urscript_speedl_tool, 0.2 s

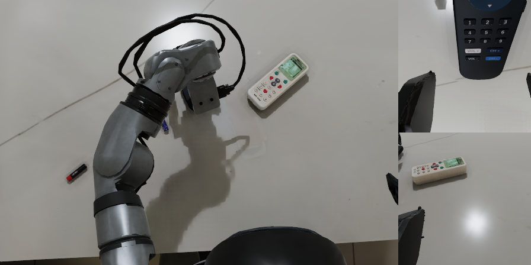R 341 596 79, -43 26 87, 90 7 42, 80. L -25 678 295, -14 91 38, -94 0 -35, 63. Camera 733, 0 97 23, 100 0 0

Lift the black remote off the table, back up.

speedl(in_tool([0.000, 0.000, 0.000, 0.00, 0.00, 0.00]), a=5) # right
rq_move(0) # right
speedl(in_tool([0.023, -0.008, 0.070, 0.00, -0.01, 0.02]), a=5) # left
rq_move(53) # left
